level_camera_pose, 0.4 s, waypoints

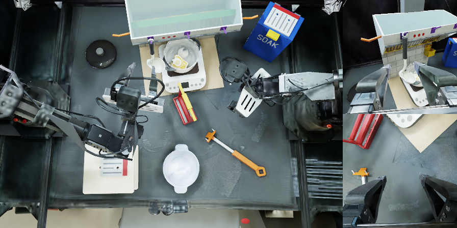R 208 778 205, -33 94 11, 56 10 82, 63. L -73 622 246, 20 7 98, 98 1 -20, 44. Camera 870, 0 98 20, 100 0 0
R552694301467594511556510582063 L482655311520507598598501480044

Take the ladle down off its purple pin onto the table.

L486654324520509598598498480043
